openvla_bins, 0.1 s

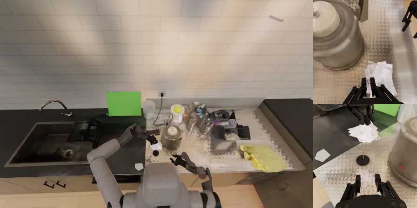R 136 453 1104, -75 -19 64, 61 -56 55, 30. L 4 340 1166, 66 50 56, 4 72 -69, 9. Camera 1247, 2 -69 -72

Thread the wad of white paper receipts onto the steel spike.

128 128 128 128 128 128 106 128 128 129 128 128 128 0
